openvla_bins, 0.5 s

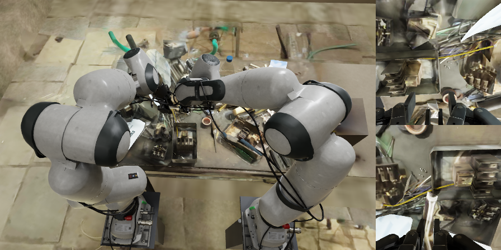R -33 -76 1119, -33 46 83, -5 86 -50, 17. L -84 -83 1111, 34 51 79, 9 -86 51, 50. Camera 1115, -1 -51 -86

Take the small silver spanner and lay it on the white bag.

128 128 128 128 128 128 0 128 128 128 126 128 128 17
